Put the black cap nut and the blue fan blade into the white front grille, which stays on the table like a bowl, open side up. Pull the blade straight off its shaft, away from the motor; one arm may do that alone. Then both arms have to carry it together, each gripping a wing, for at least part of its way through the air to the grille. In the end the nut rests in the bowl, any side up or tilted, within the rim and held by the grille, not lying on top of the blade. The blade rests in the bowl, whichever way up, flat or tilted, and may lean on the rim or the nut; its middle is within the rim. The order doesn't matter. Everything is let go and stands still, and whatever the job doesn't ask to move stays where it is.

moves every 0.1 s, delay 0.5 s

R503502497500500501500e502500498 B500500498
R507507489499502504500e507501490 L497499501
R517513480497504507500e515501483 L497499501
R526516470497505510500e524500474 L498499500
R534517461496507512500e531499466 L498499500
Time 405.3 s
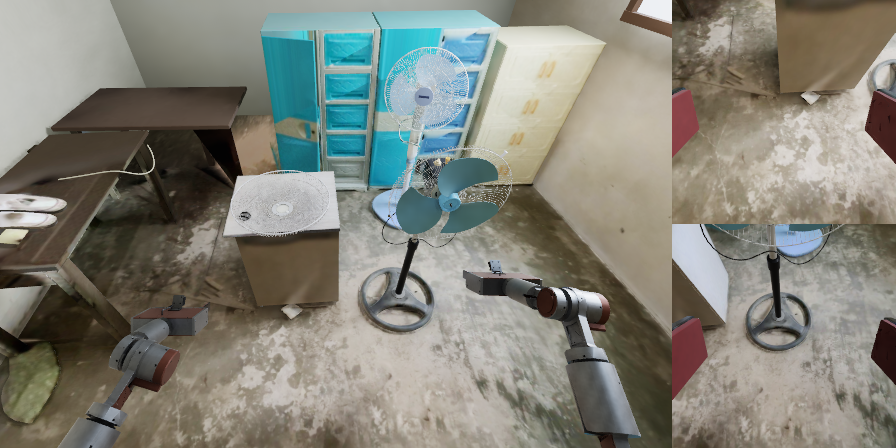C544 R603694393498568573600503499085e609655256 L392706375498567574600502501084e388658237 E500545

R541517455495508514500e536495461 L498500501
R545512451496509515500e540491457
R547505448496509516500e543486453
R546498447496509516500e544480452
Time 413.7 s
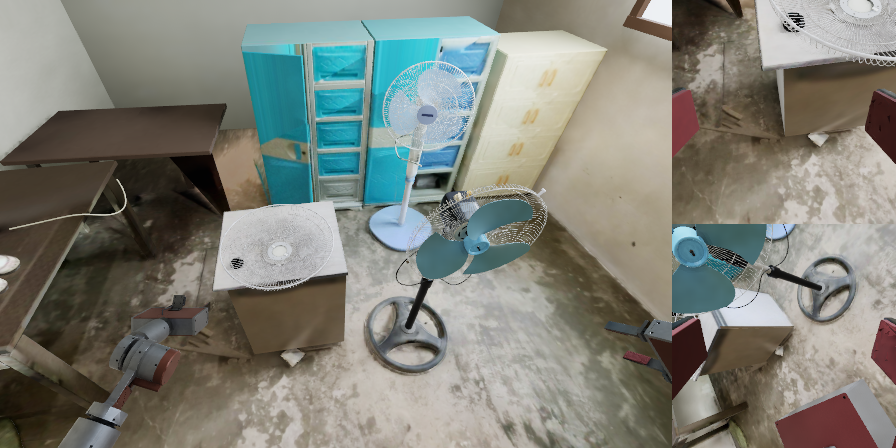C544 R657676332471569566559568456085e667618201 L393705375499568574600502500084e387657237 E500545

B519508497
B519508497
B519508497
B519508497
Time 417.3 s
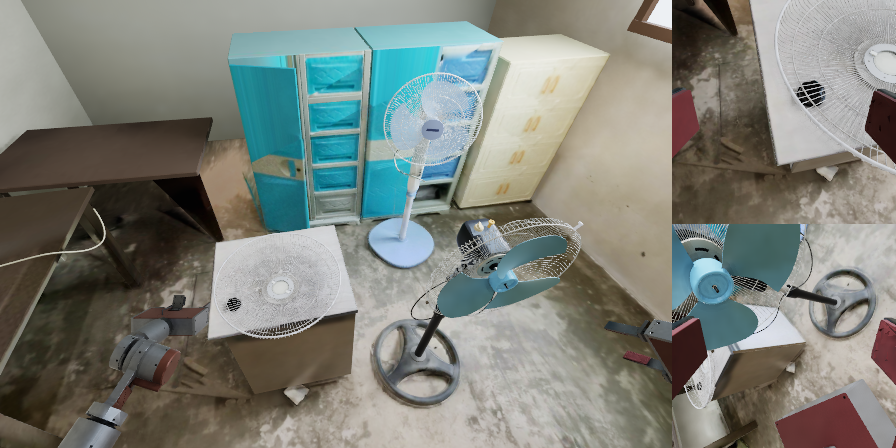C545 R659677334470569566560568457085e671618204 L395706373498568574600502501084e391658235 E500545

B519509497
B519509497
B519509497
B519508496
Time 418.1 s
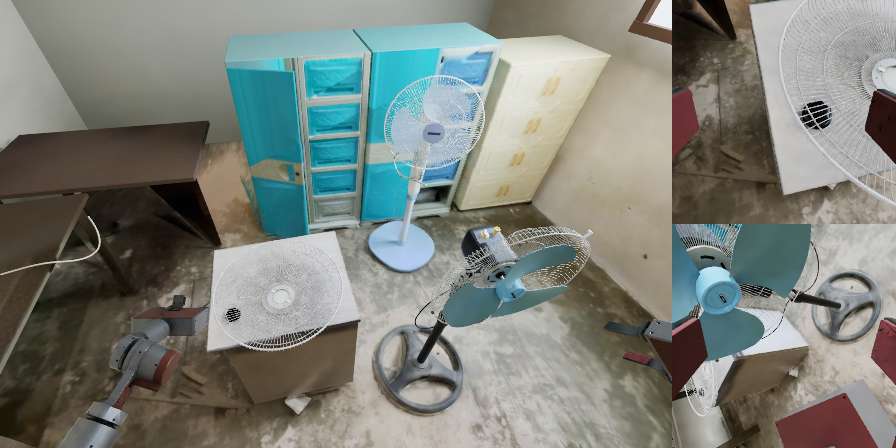C545 R660677333470569566559568456085e670619202 L395706375499568574600502500084e390658236 E500545

B519508497
B519508497
B519509496
B519509496
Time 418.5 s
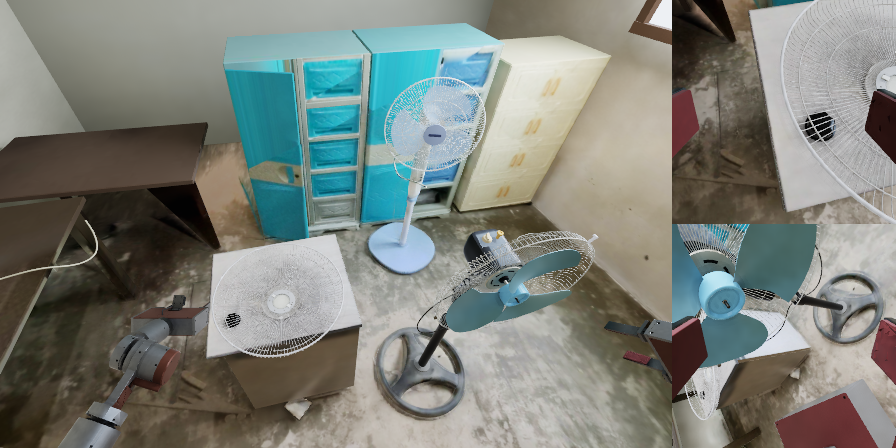C545 R658678335470569566560568457085e670619204 L394707374498568574600502501084e390659236 E500545

B519509497
B519508497
B519508497
B519508497
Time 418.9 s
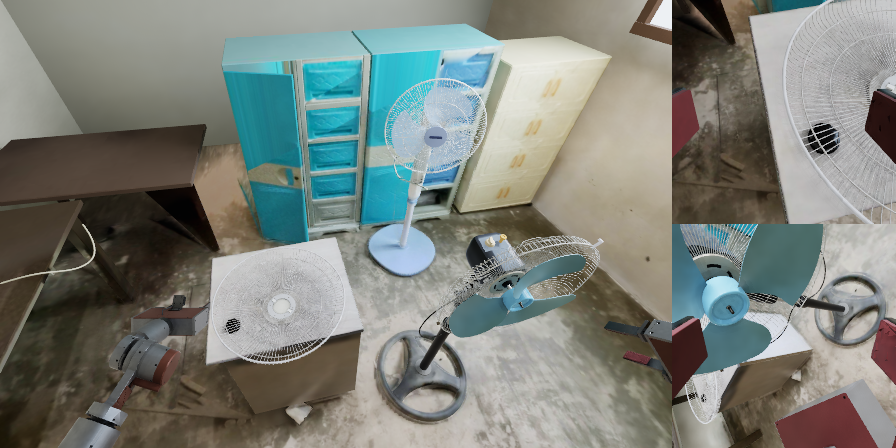C545 R659678338470569566560568457085e671620208 L394707377498568574600502501084e390659239 E500545

B519508497
B519508497
B514506497
B510505498
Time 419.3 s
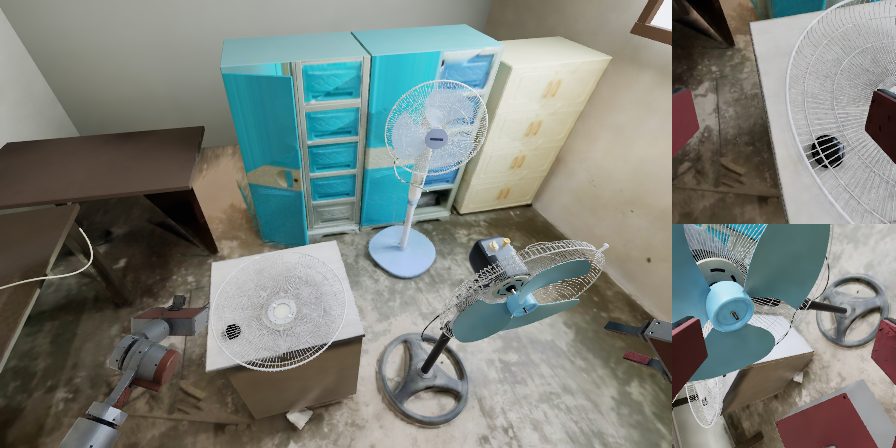C544 R659677334471569567559568456085e668619203 L395706377499568574600502499084e389658239 E500545

B505503499
hold
hold
hold
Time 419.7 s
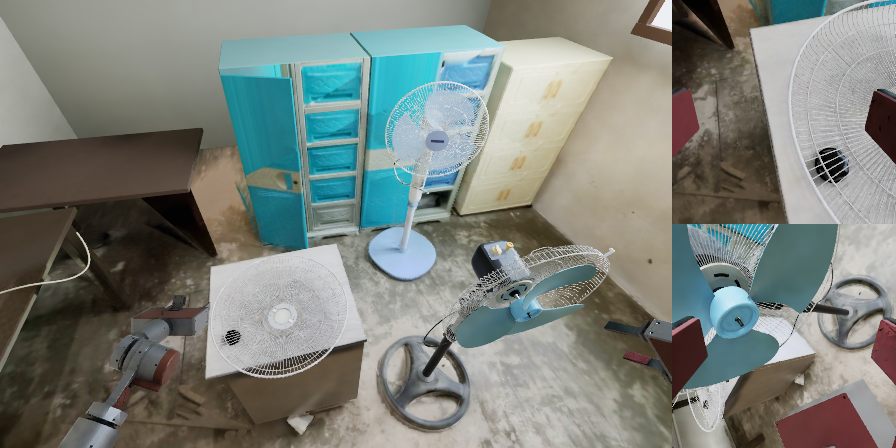C545 R660678332470569566559568457085e671620200 L396707372498568574600502501084e391659234 E500545

L499504497502504499500
L498509495503507498500
L496513494504508498500
L497513494504509498500
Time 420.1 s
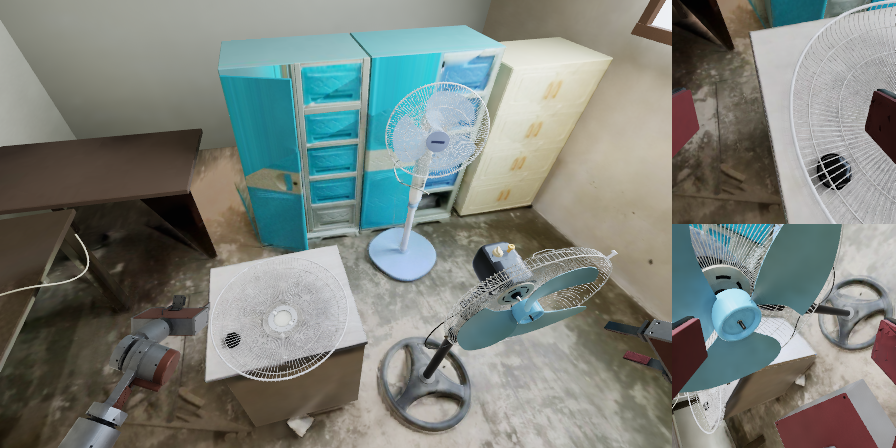C545 R658679330471569567559568456085e667621199 L394708374499568574600502499084e386660236 E500545

L497513493504509497500
L497509495503506498500
L497509495503506499500
L498511495504509498500
L497513494504510497500
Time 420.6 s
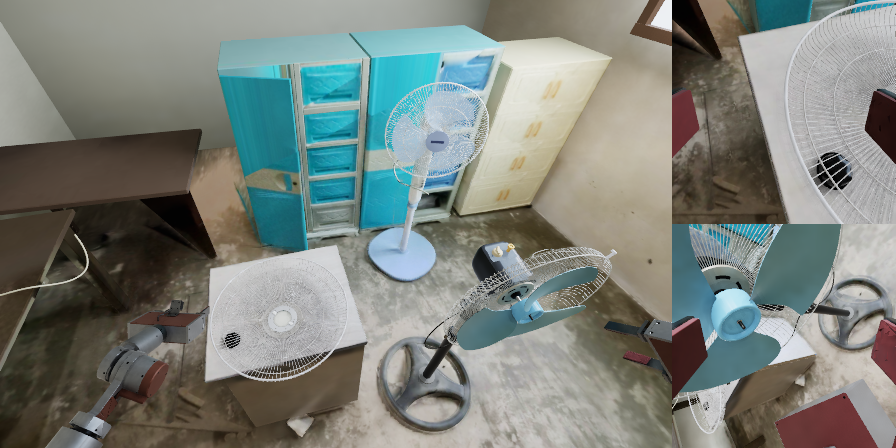C545 R658679330471569567559568456085e667621199 L393711373509563577599499490084e377658233 E500545

L496508496503506498500
L497508496503506499500
L499511495504508498500
L496513493504509498500
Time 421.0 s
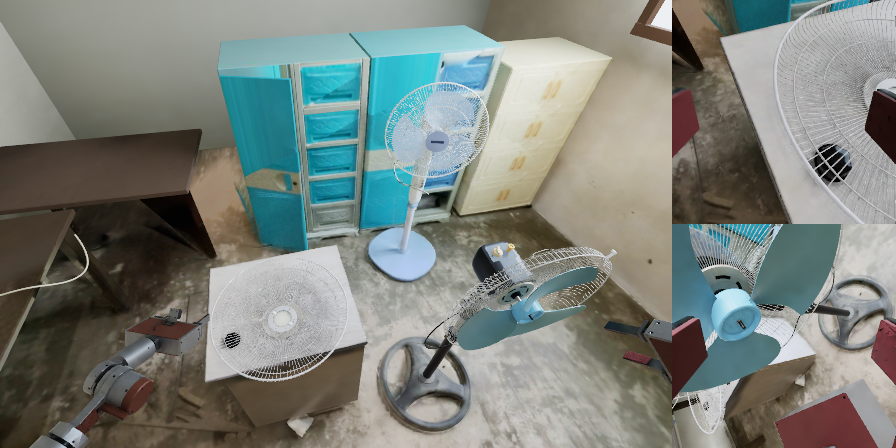C545 R658679330471569567559568456085e667621199 L393716371520559579598496479084e365655231 E500545

L497508496503507499500
L498508497503507498500
L499510496504508497500
L496512495504509498500
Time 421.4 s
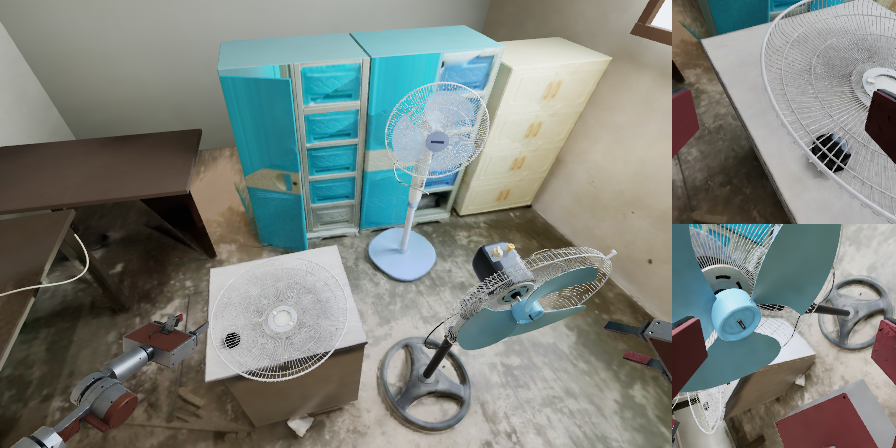C545 R658679330471569567559568456085e667621199 L392720368530554579594494467084e352649234 E500545

L498507497503506499500
L499507498503506499500
L500511496504509497500
L499512497505510497500
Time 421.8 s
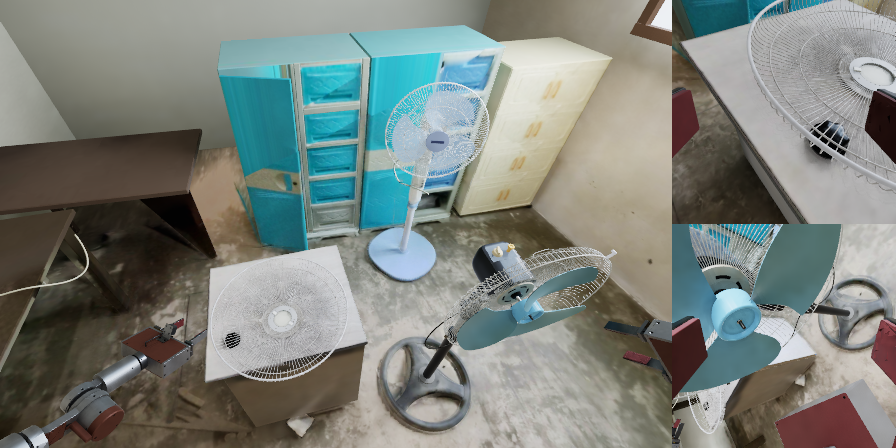C545 R658679330471569567559568456085e667621199 L392725366541548577590494456084e342643240 E500545

L500506499503506499500
L500506499503506499500
L501511496504509498500
L502511497505510497500
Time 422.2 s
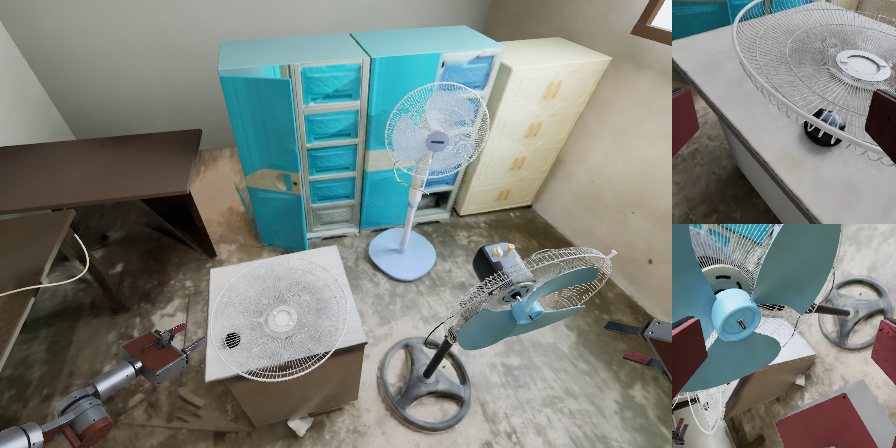C545 R658679330471569567559568456085e667621199 L391729364551543574584493447084e338639249 E500545

L502506499504506498500
L503505500503505498500
L503508498503506498500
L504507500503507498500
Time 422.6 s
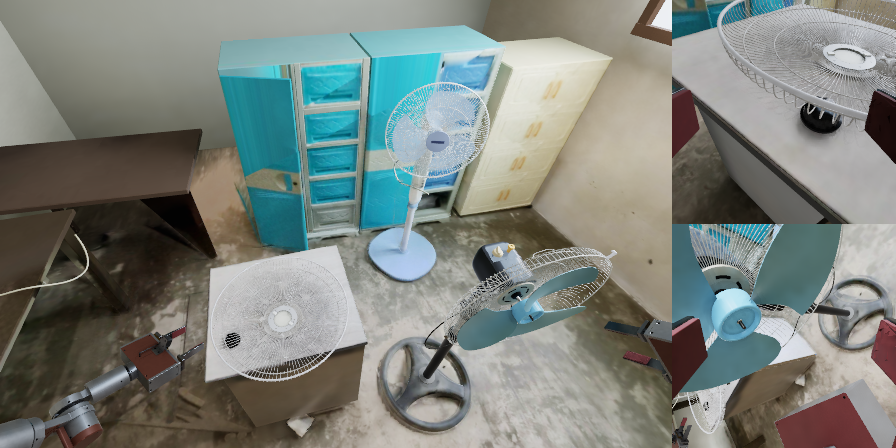C545 R658679330471569567559568456085e667621199 L390733362560538570578494437084e340638259 E500545

L506505501503507498500
R501502500 L502507499503505499500
L501507498502504499500
R499498500 L501507498502504499500
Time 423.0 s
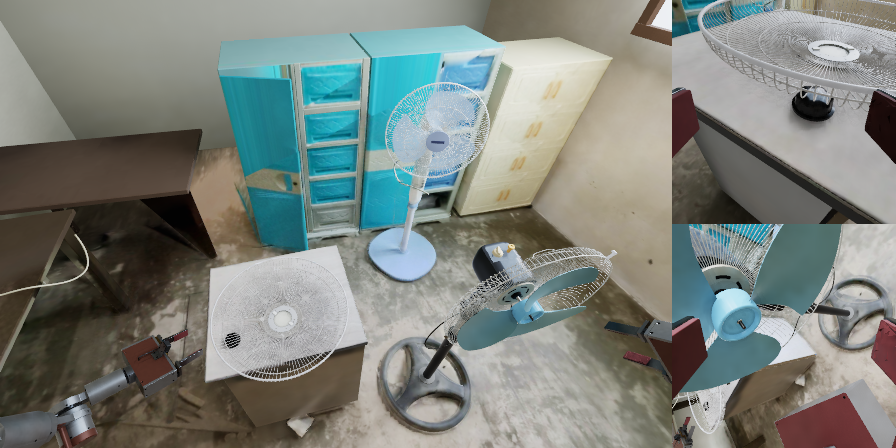C545 R658679330471569567559568456085e667621199 L389737361568533566571495429084e350642270 E500545

R499495500 L501507499502504499500
R500494500 L500506499502504499500
R500494500 L500505499502504499500e496516498
R499494500 L501505499501503499500e515512511
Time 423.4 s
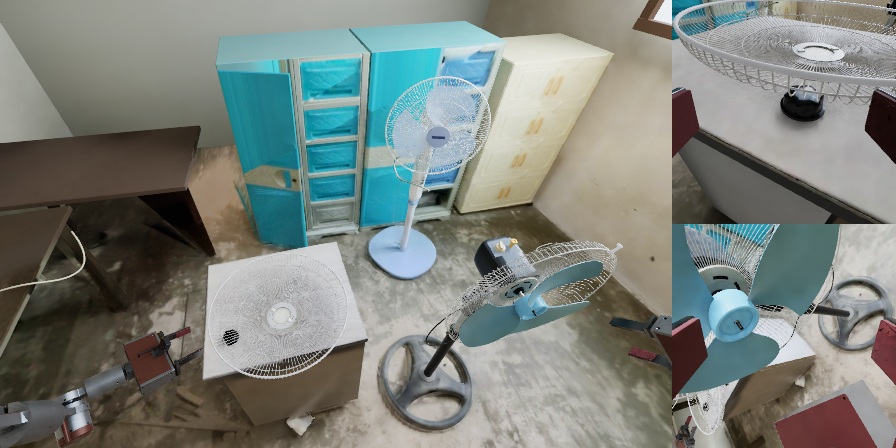C545 R663675331470569566559568457085e676619200 L397734358573528562565496424084e364643275 E500545

R499494500 L501505499501502499500
R500493500 L506503500501503498500
R500495500 L501504500501503499500
R500495500 L500503500
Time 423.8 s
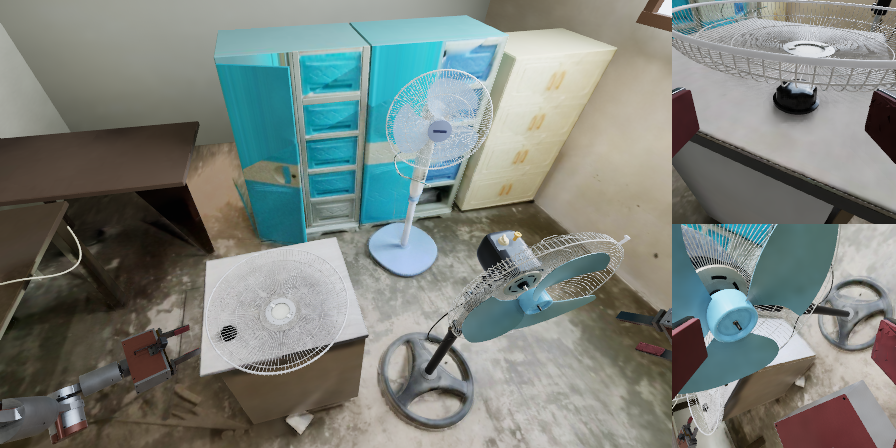C545 R660665332470569566560568457085e675611200 L393726356577526558561498421084e359637275 E500545

R499496500 L500503499501501499500
R499495500 L501502499501502499500
R500497500 L500504499501502500500e500505507
R500496500 L500503500501502499500
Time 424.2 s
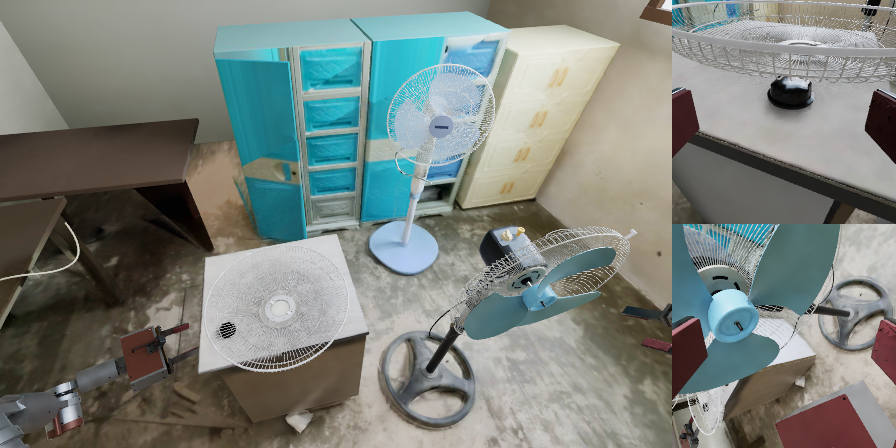C545 R658660334470569566560568457085e676609202 L392723357579524556558498419084e361638278 E500545

R500497500 L500503500501502499500
R500498500 L500503500e499502503
R500497500 L500502500501502499500
R500497500 L500503499
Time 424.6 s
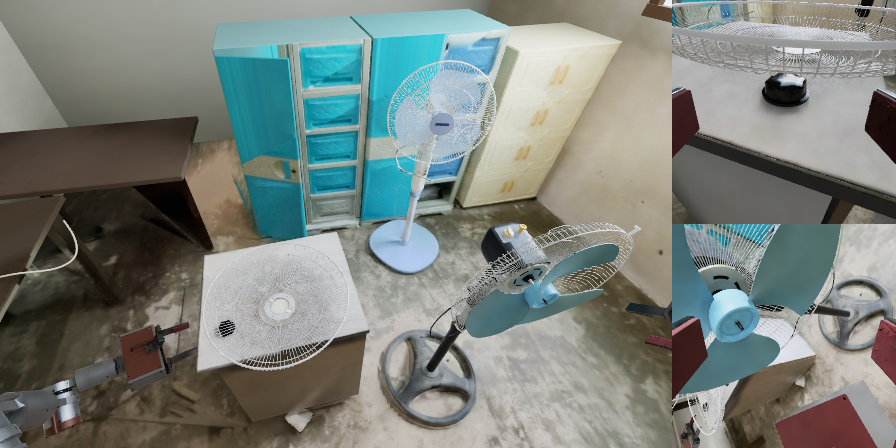C545 R655657329471568567559568456085e671607197 L391721358582522552554498416084e357637281 E500545

R500498500 L500503499501502500500
R500497500 L501502499
R500497500
R500497499
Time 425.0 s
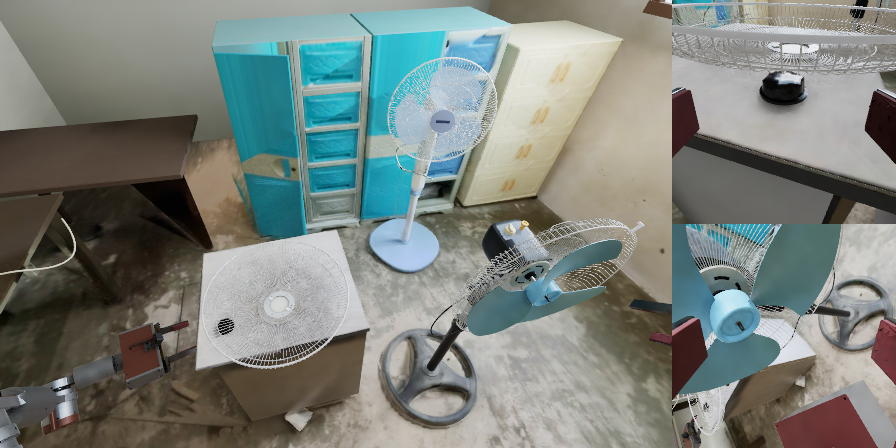C545 R659656333470568567559568457085e677608201 L394721357583521552553498415084e361639281 E500545

R500498500
hold
hold
hold
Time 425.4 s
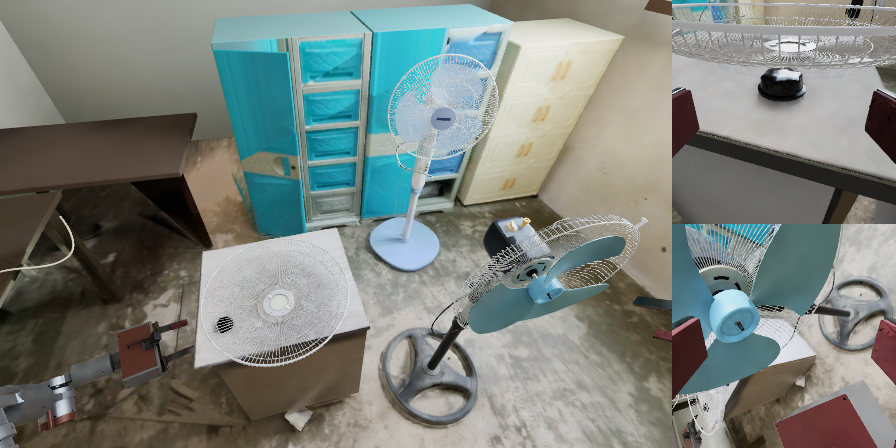C545 R657652328471568567559568456085e675605196 L392718355584520550551499414084e358636280 E500545

hold
L505502503500500500483
L509503507500500500483
L511504509500500500493
L512504509
L512504508
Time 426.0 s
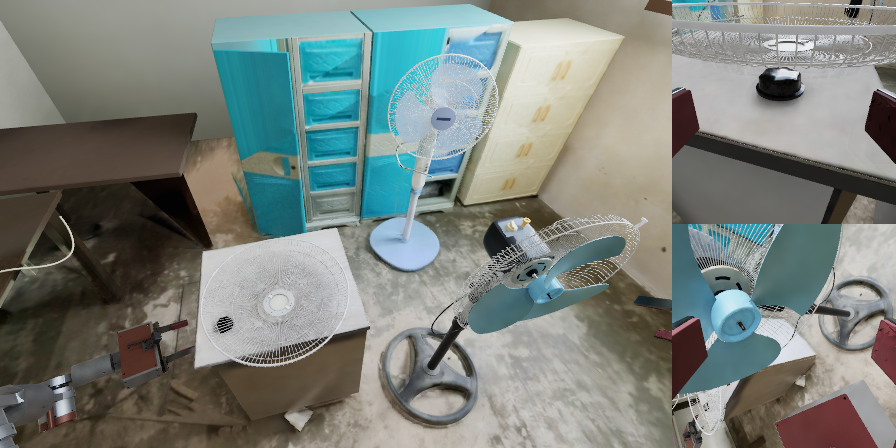C545 R657651328471569567559568456085e675604196 L392718354585520549550499414084e358636280 E500545

L510503507
L510503507
L511504507
L511504507
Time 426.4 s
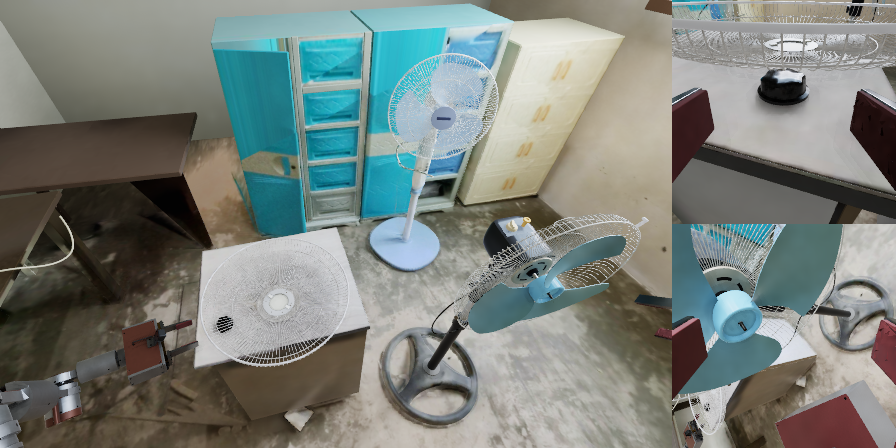C545 R661649333471568567559568456085e680603201 L398717360584521550551500414069e363635284 E500545

L510502506
L509502505
L507503505
L506503505
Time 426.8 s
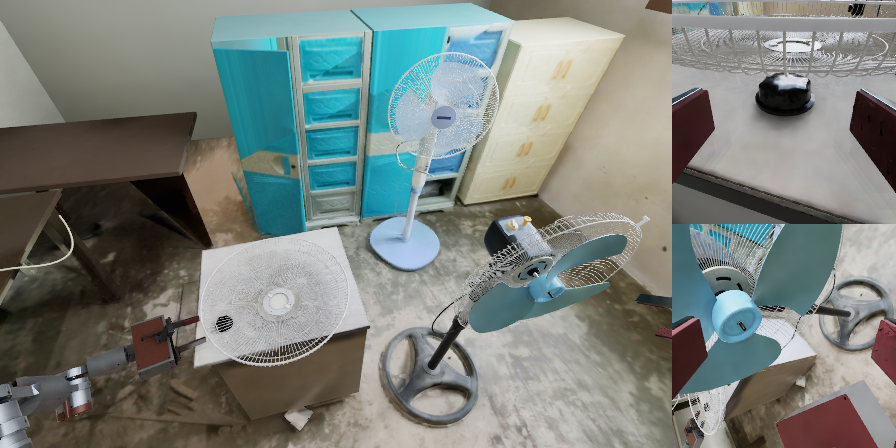C545 R661649333471568567559568456085e680603201 L403717363584521550551500414068e365635286 E500545

L506502504
L506502503
L505502503
L504501502
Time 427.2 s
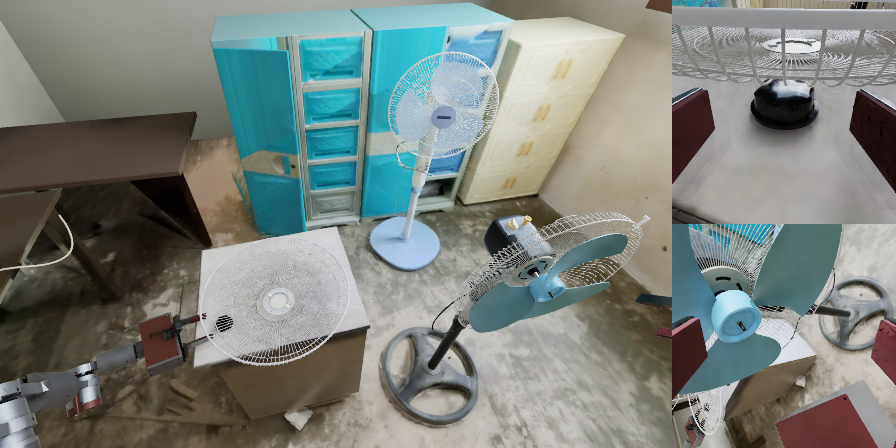C545 R661648333471568567559568456085e680602201 L407718366584521550551500414068e368635287 E500545

L503501502
L503502503
L504502503
L504501502
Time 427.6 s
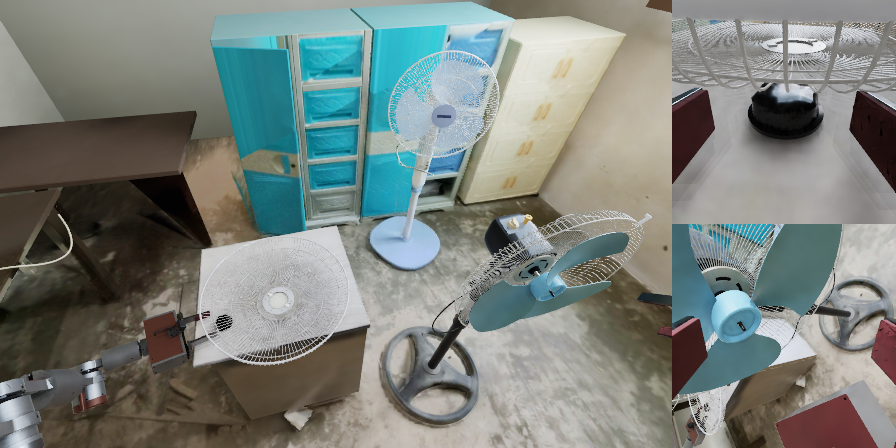C545 R662651332470568566559568457085e683606201 L410721364584521550552500414068e371639285 E500545

L503501502
L502501502
L502501502
L502502501
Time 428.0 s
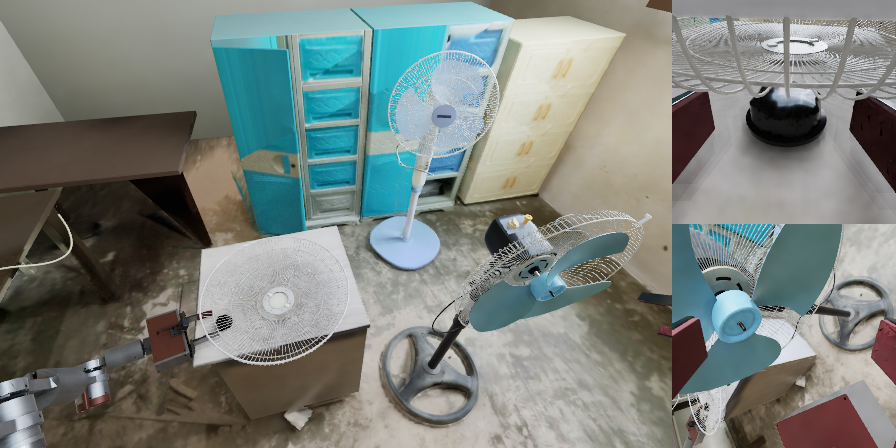C545 R662651332470568566559568457085e683606201 L412722365584521551552500414068e372639286 E500545

L502501501
L502501502
L502501502
L502501501
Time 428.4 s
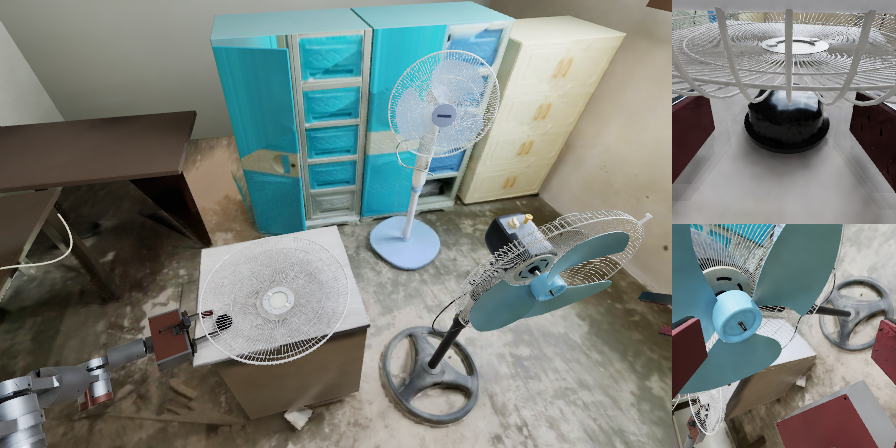C545 R662650332470568566559568457085e683606201 L413722366584521550552500414068e372639286 E500545

L503501501
L502501501
L502501502
L502501502
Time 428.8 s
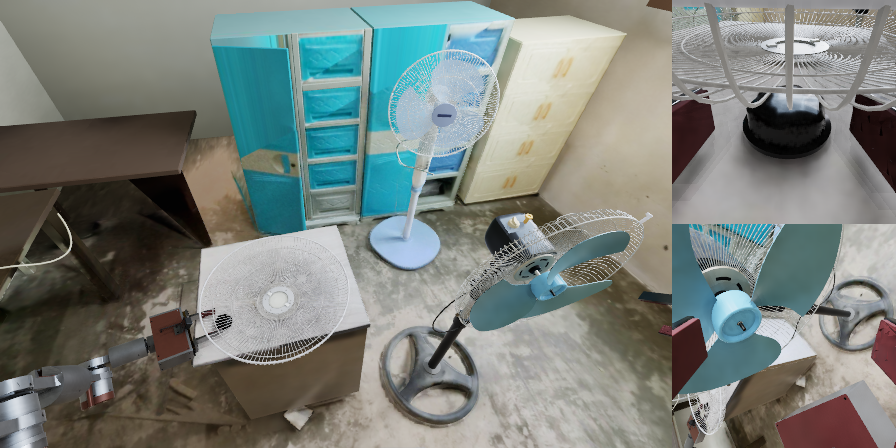C545 R662650332470568566559568457085e683605201 L414721366584521550552500414068e373639287 E500545

L502501502
hold
L501501500501501499460
L501501500501501499460
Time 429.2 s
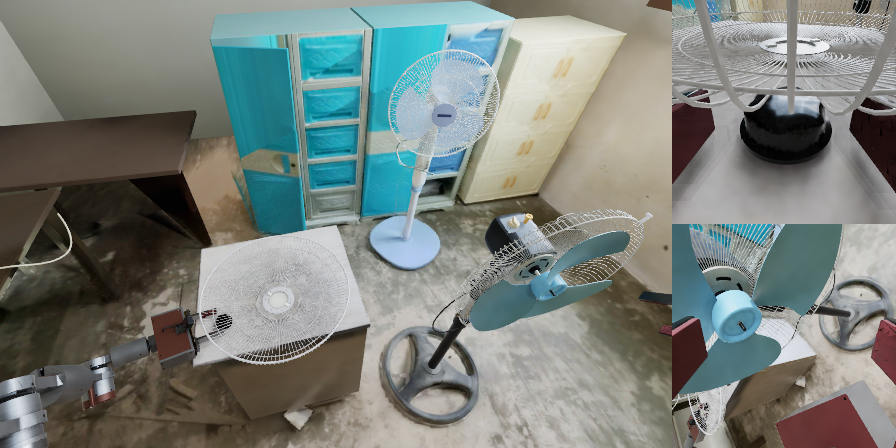C545 R662650332470568566559568457085e683605201 L414722367584521550552500414068e373639287 E500545

L500501500500500500460
L500500500500500500460
L500500500500500500460
L500499500500500500460
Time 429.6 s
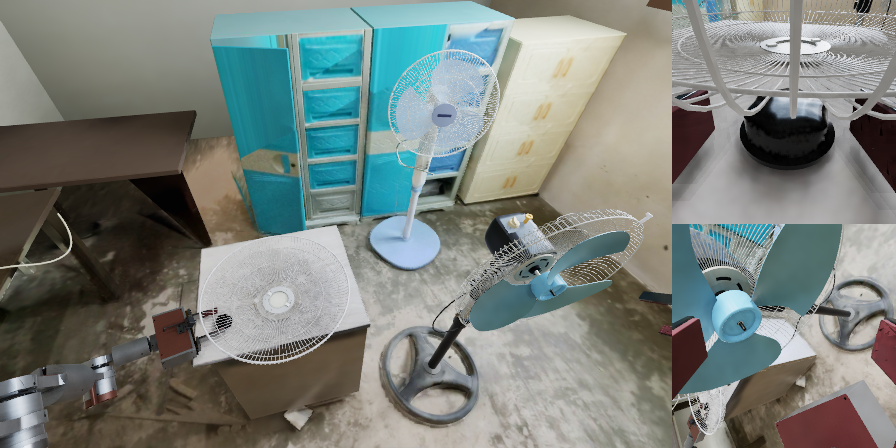C545 R662650332470568566559568457085e683605201 L415722367584521550552500414059e374639287 E500545

hold
hold
hold
hold
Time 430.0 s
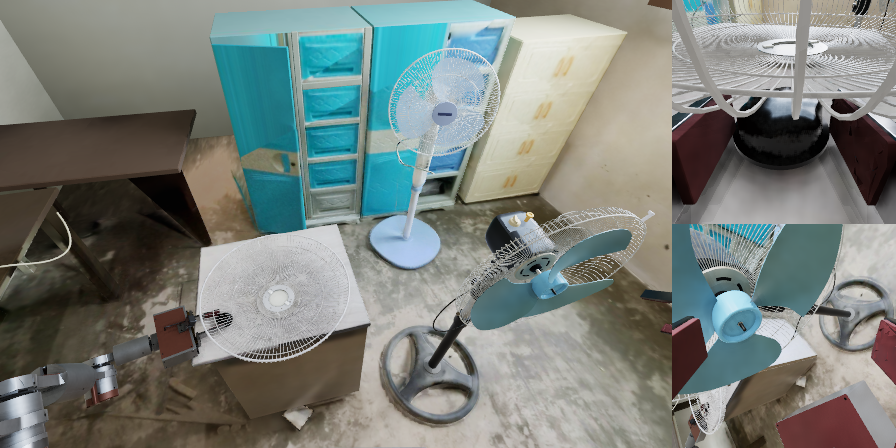C545 R662649332470568566559568457085e684605201 L416720368584520550551500414047e374639287 E500545

L498500499
L495500497
L493501496
L493501496
L494500496
L495500497
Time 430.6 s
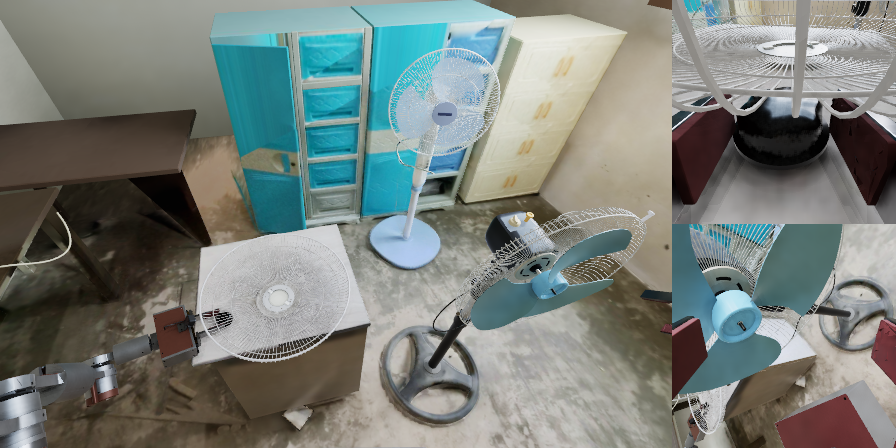C545 R662649332470568566559568457085e684605201 L416720368584519550551500414047e373639287 E500545

L495501497
L496501497
L496500498
L496500498
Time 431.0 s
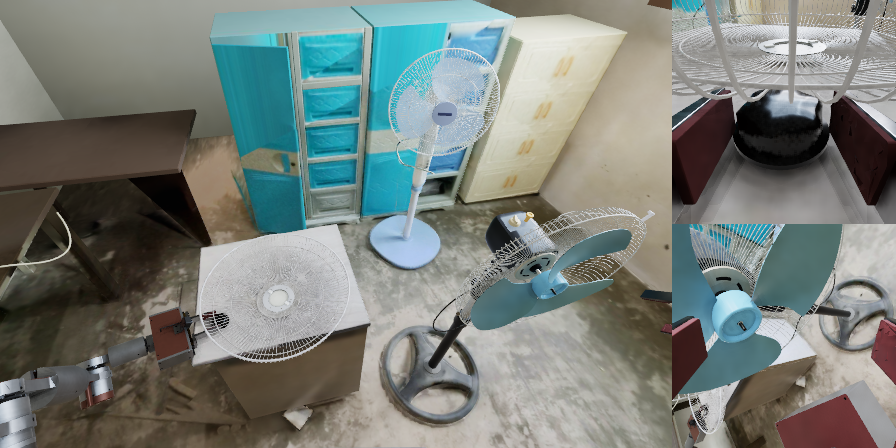C545 R662649332470568566559568457085e684605201 L413720366584519550551500414047e370639285 E500545

L497500498e502503497
L498500498e503503497
L498501499
L499501500500500500514
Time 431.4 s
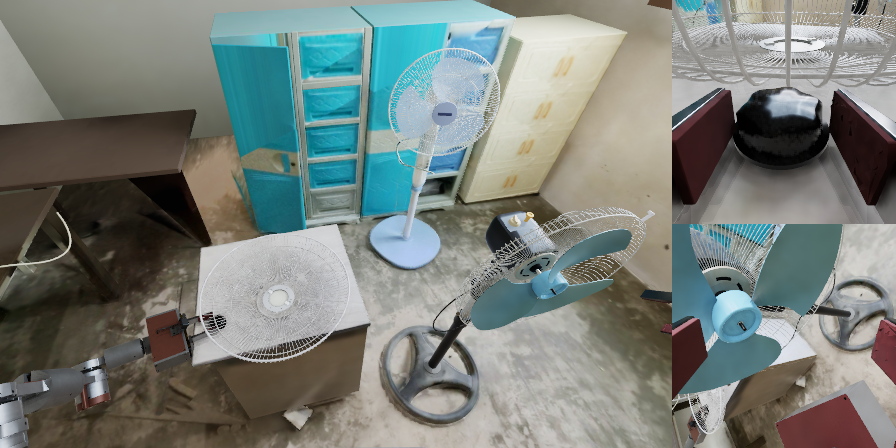C545 R662649332470568566559568457085e684605201 L412720365584520550551500414047e368639284 E500545

L500500500500500500511
L501500500500500500507
hold
hold
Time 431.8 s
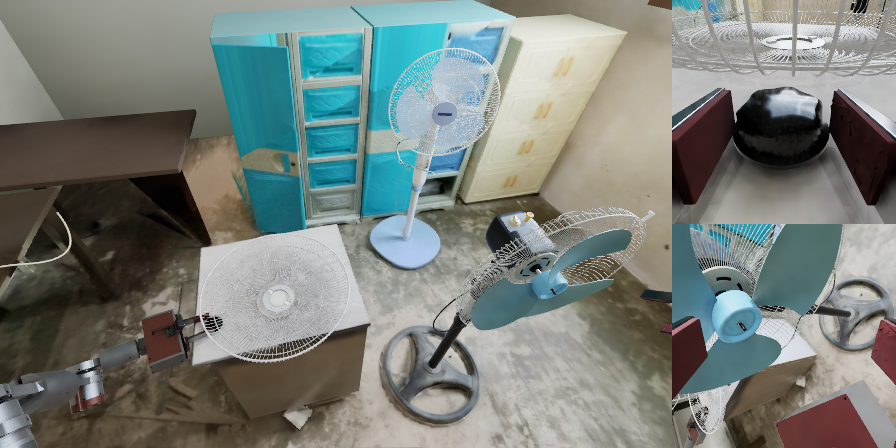C545 R662649332470568566559568457085e684605201 L409720364584520550551500414047e367639283 E500545

hold
hold
hold
L502500501
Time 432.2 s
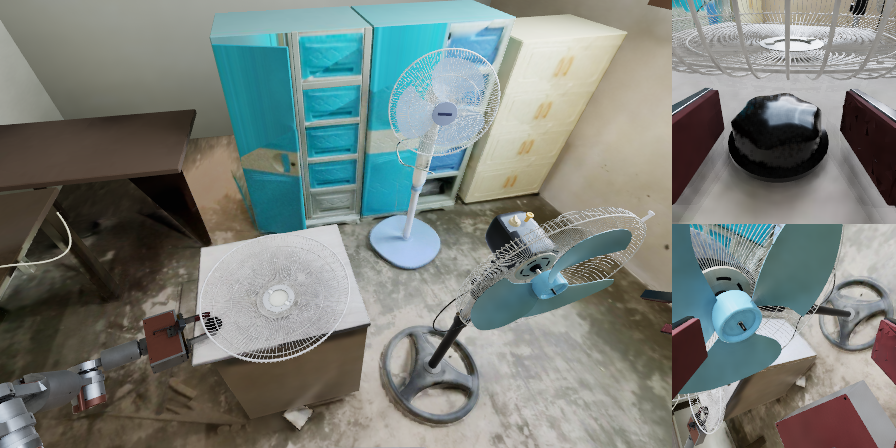C545 R662649332470568566559568457085e684605201 L410720364584520550551500414059e368639283 E500545

L502500501e505500505
L502501501e507500506
L505500502
L503500502
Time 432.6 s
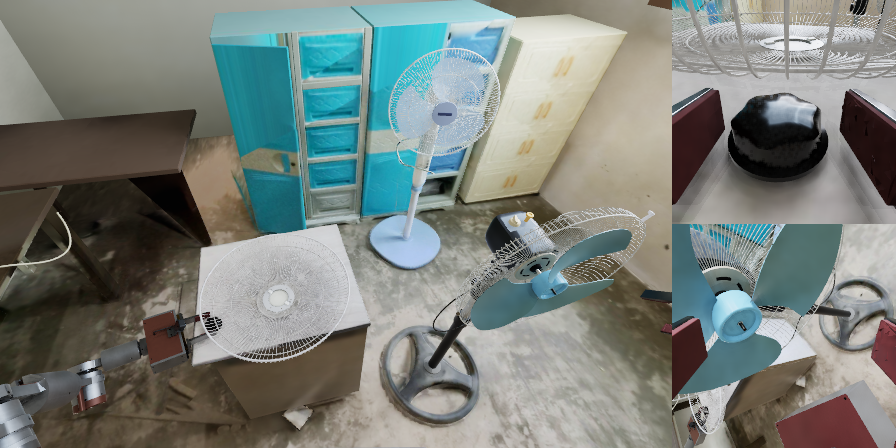C545 R662649332470568566559568457085e684605201 L410720364584520550551500414058e368640283 E500545

L502500502
L502500502
L502500502
L502500502
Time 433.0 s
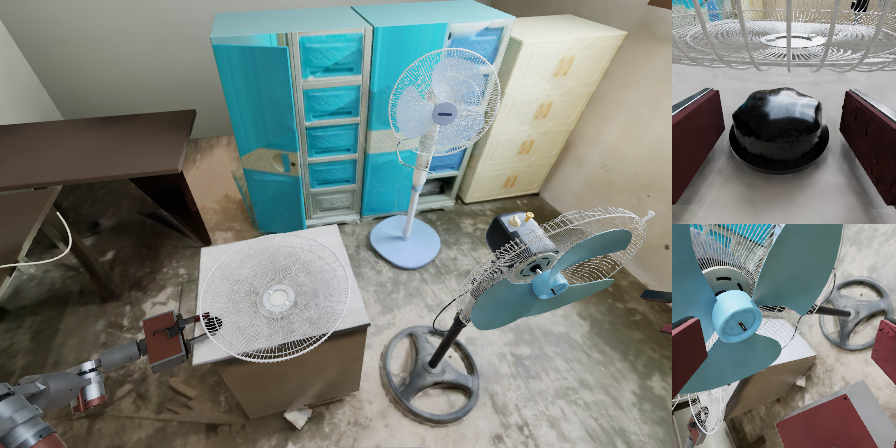C545 R662649332470568566559568457085e684605201 L410721364584520550551500414058e370640283 E500545

L501500502
L501501501500500500460
L501500501500500500460
L500500501501500500460
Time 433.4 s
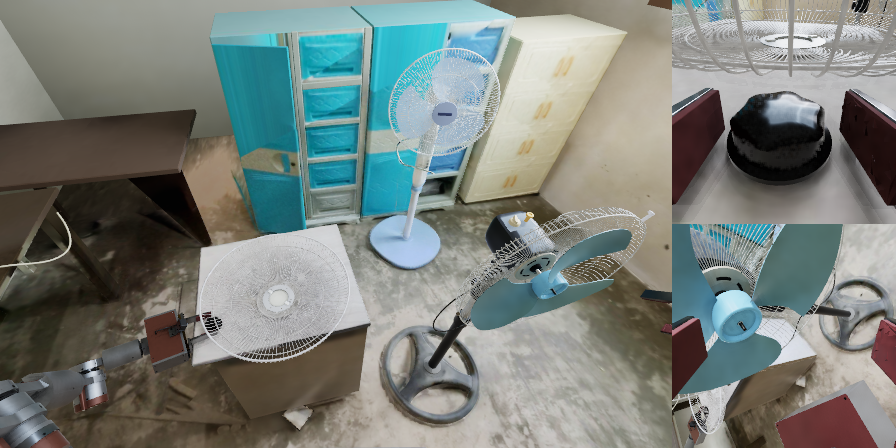C545 R662649332470568566559568457085e684605201 L411721365584521550552500414058e371640284 E500545

L500500500501500500460
L500500500500500499460
hold
hold
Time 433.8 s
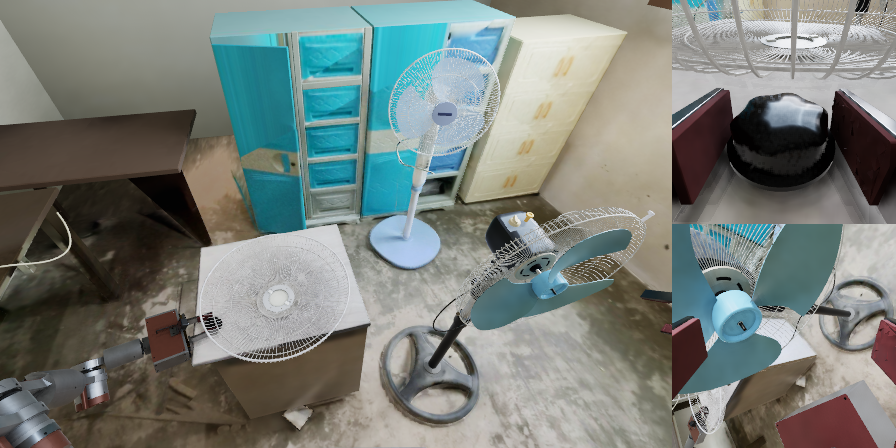C545 R662649332470568566559568457085e684605201 L411721365584521550552500414048e371639285 E500545

hold
hold
L497500498
L493500496
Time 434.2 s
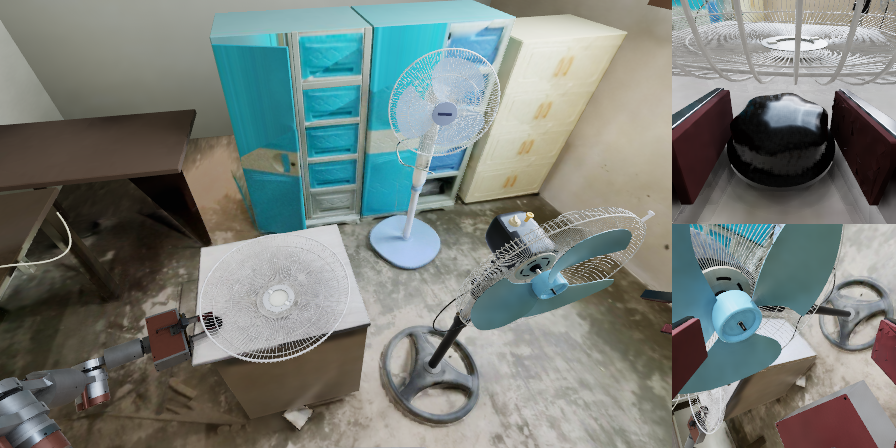C545 R662649332470568566559568457085e684605201 L411720366584520551552500414048e371639285 E500545

L490500494
L488500493
L488500493
L488500493
L488499493
L488498493
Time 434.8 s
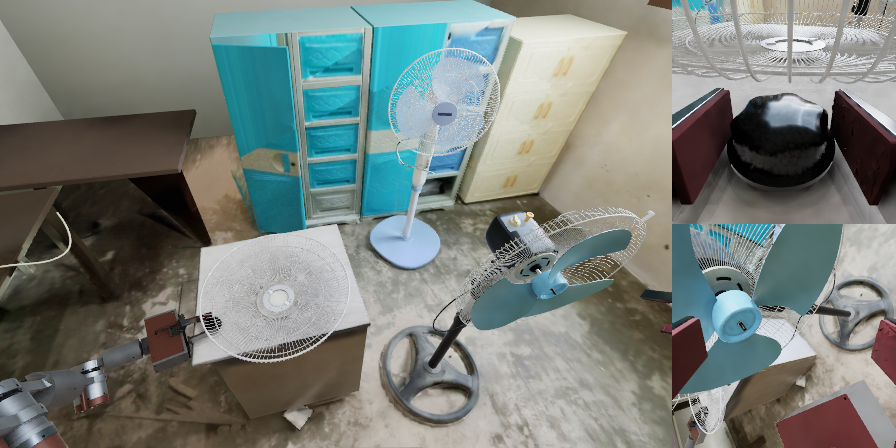C545 R662649332470568566559568457085e684605201 L410720364584519551552500414048e371639284 E500545

L488498493500500501490e473504470
L487498493e470504467
L484499490
L487499492e486501484
